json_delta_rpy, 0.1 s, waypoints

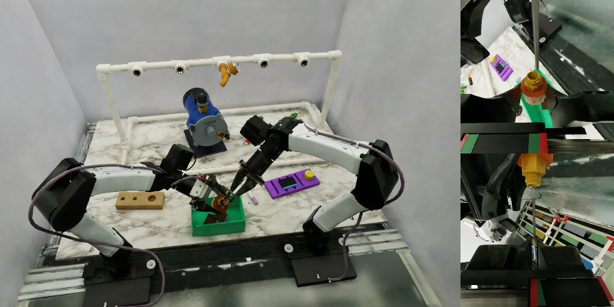R 58 -43 255, -38 70 -60, -56 -69 -46, 5. L 120 -15 140, -38 -85 -37, -78 51 -37, 52. Camera -425 22 886, 71 -9 -70, -12 -99 0

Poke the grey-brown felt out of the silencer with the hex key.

{"right": {"position": {"x": 0.2, "y": 0.2, "z": -0.7}, "rotation": {"roll": -0.1, "pitch": -0.4, "yaw": 0.2}, "grip": 0.00}, "left": {"position": {"x": -1.3, "y": 0.4, "z": -1.2}, "rotation": {"roll": 0.0, "pitch": 0.3, "yaw": -0.1}, "grip": 0.12}}
